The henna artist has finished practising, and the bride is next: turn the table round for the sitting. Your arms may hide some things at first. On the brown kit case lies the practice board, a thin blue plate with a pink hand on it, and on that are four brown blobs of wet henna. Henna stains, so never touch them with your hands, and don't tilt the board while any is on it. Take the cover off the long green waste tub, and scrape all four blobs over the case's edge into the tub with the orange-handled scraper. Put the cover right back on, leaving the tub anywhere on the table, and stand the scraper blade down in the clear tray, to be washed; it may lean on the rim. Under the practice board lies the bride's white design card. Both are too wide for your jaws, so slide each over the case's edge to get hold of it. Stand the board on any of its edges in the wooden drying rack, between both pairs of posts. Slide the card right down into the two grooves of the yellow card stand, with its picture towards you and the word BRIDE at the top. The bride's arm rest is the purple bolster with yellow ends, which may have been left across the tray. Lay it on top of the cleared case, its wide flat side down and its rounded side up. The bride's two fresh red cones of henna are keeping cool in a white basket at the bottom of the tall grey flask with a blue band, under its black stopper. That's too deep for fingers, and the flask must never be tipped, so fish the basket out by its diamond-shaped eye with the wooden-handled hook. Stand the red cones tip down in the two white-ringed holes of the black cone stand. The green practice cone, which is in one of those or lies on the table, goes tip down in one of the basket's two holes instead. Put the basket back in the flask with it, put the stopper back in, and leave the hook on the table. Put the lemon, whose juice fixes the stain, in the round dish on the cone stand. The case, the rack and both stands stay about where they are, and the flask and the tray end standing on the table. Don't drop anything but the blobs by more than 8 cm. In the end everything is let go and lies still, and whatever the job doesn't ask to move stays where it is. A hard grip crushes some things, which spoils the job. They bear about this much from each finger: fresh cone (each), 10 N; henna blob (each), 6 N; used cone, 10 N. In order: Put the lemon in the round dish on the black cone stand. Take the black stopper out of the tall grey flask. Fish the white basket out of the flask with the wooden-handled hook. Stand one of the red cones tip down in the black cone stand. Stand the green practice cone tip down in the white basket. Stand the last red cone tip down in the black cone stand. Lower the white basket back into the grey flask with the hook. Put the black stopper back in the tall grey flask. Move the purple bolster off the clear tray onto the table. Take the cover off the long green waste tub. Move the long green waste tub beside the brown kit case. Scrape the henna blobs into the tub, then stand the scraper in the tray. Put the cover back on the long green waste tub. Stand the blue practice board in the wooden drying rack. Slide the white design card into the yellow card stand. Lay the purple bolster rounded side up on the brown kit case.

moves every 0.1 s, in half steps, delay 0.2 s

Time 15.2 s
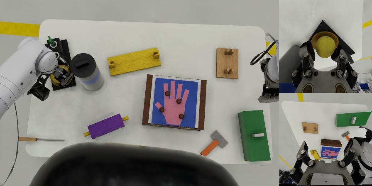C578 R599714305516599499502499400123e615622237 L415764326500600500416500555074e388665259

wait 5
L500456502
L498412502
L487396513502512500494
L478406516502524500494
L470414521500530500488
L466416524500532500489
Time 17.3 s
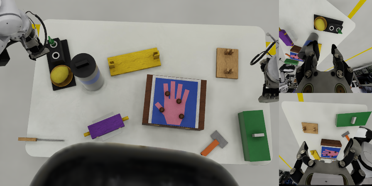C578 R599714305516599499502499400123e615622237 L417708334501600500457501590040e379642264

L558480482500506502500
L558486476
L561490467500504500500
L559494468
L536496480
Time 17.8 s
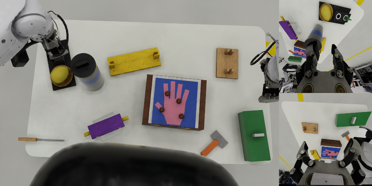C578 R599714305516599499502499400123e615622237 L434703329501600500460500591040e382637268

L528496483500504500500
L528496483e507482509
L530498483e509480511
L523496488
L519498488500502502500
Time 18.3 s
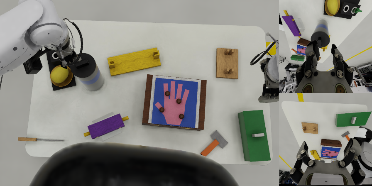C578 R599714305516599499502499400123e615622237 L442703324501600500461500592040e384636270

L517498490
L513498493
L513498493
L513500491498502500500e505482506
L513500491e505480506
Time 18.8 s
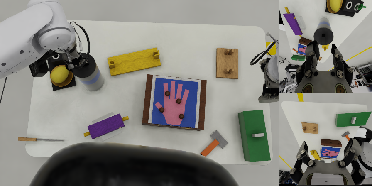C578 R599714305516599499502499400123e615622237 L446702322500600500462500592040e385634271

L504498498
hold
hold
hold
L500520500
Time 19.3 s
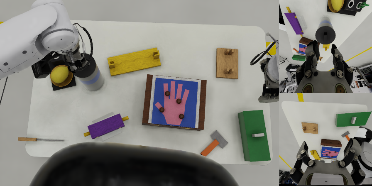C578 R599714305516599499502499400123e615622237 L448702321500600499462501593040e386633272

L498536502
L496542500500502500500
L496534500
L496528498
L498522498
L498520498
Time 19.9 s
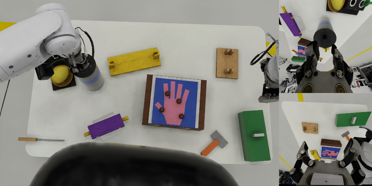C578 R599714305516599499502499400123e615622237 L448710322501600500463500593040e386635272

L498516500
L498516498
L500516500
L498516500
L498510500498500500460
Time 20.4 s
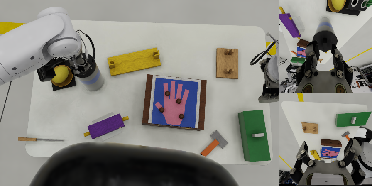C578 R599714305516599499502499400123e615622237 L448713322501600500463500593040e387636272

L498506498498500500460
L498504498500500502474
L498502498500500502488
L498502498500500500488
L498504498498500500488
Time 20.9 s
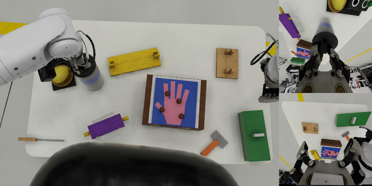C578 R599714305516599499502499400123e615622237 L448714322501600500463500593013e387637272

hold
hold
hold
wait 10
L491458495
L485416490
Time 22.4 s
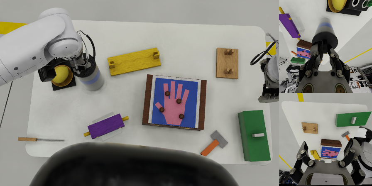C578 R599714305516599499502499400123e615622237 L448714322501600500464501593013e386635271

L462406480504504500490
L436426462504508500490
L427460455502508500490
L436482462502506498490
L440492462502504498490
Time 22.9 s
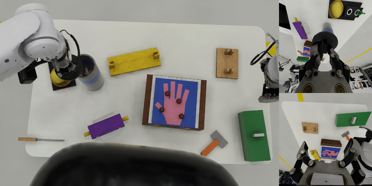C578 R599714305516599499502499400123e615622237 L436699314500600499468501595013e377630263

L463494476
L465510477500504500490
L457524470500508500490
L457526470
L472540479500504500490
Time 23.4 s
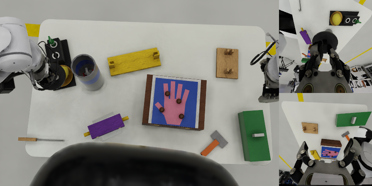C578 R599714305516599499502499400123e615622237 L424700306500600500473500596013e368629252

L482558486500506500490e492500485
L482566482498506500490e495502490
L483564490
L485568492500504500490
L489572489498506500490
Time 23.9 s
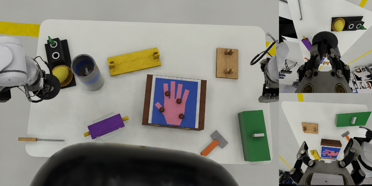C578 R599714305516599499502499400123e615622237 L419714302500600500477500597013e366630247

L493548491
L493548493498504500490
L492560497
L489572489500504500490
L491548493
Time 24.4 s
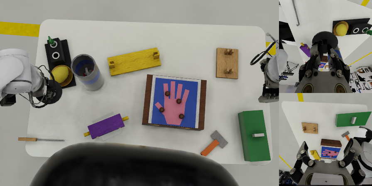C578 R599714305516599499502499400123e615622237 L416730301500600500481500598013e366634248

L491548493498504500490
L492560497500506500490
L489572489
L493548493498502500490
L493548495498504500490e508528501
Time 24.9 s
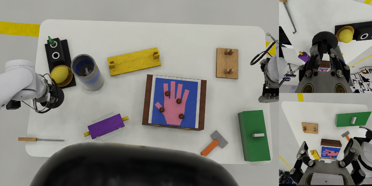C578 R599714305516599499502499400123e615622237 L414745299500600500485500599013e368639250

L494554499e510532503
L493556491500502498490
L496540496
L496534498
L500528502
